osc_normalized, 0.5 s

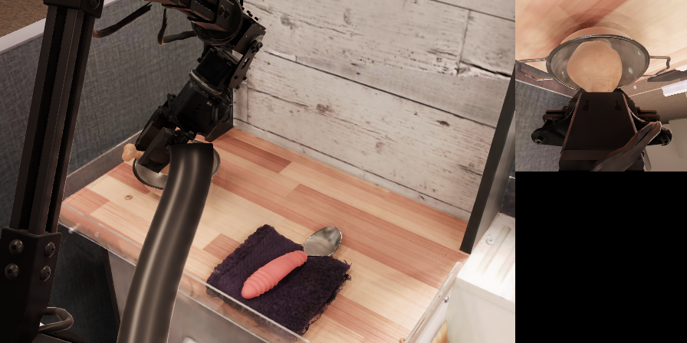R 282 176 52, -56 34 -75, -58 -81 7, 25. Camera -101 -259 453, 64 48 -60, 61 -80 0

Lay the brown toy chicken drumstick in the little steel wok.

[0.004, 0.001, 0.000, 0.000, 0.000, 0.000, 0.26]
